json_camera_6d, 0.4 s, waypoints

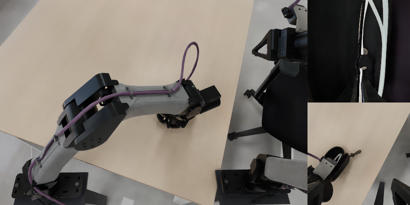R 293 -127 550, -35 -3 94, 94 1 35, 75. L 55 34 766, -18 8 98, 82 56 10, 4. Camera 727, 0 -45 -89
{"right": {"position": [0.293, -0.127, 0.550], "rotation": [0.019, -0.999, -0.026, 0.937, 0.009, 0.348], "gripper": 0.075}, "left": {"position": [0.055, 0.034, 0.766], "rotation": [0.545, -0.822, 0.163, 0.820, 0.564, 0.101], "gripper": 0.004}}

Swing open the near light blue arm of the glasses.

{"right": {"position": [0.268, -0.126, 0.559], "rotation": [0.016, -0.999, -0.028, 0.866, 0.000, 0.499], "gripper": 0.075}, "left": {"position": [0.056, 0.018, 0.728], "rotation": [0.543, -0.823, 0.169, 0.821, 0.562, 0.100], "gripper": 0.000}}
